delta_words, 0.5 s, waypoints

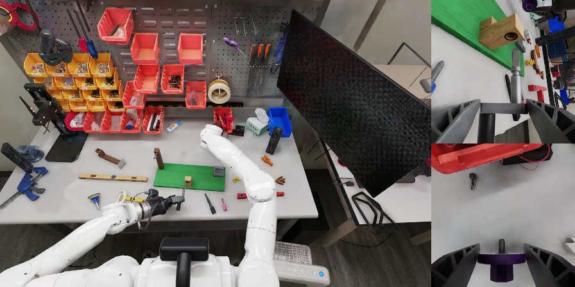R 51 984 744, 17 86 48, 95 0 -33, 48. L -134 979 430, 76 45 46, 52 -85 -3, 49. Camera 1046, 3 78 62, 100 -3 0

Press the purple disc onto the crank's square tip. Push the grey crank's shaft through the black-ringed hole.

R right 0 tipaway 0 close 43 L right 6 down 12 away 17 tipright 1 close 43
